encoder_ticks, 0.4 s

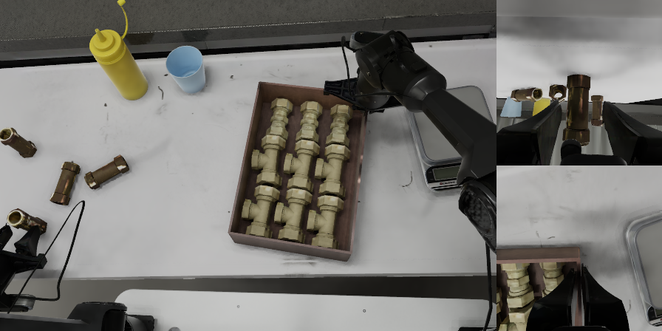R joints 25 117 -92 -8 59 39, 413 -122 75, 17 -2 -98, -15 -99 0, 4. L joints 92 108 -32 -76 59 -25, 177 521 49, 82 -1 -57, 1 100 0, 48. Camera 4 1 845, 35 11 -93, 4 -99 -11
2335,3384,1000,1955,2719,2497,4,3098,3280,1684,1187,2716,1768,48

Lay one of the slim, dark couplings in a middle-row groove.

2335,3384,1000,1955,2719,2497,0,3074,3289,1693,1170,2700,1786,48
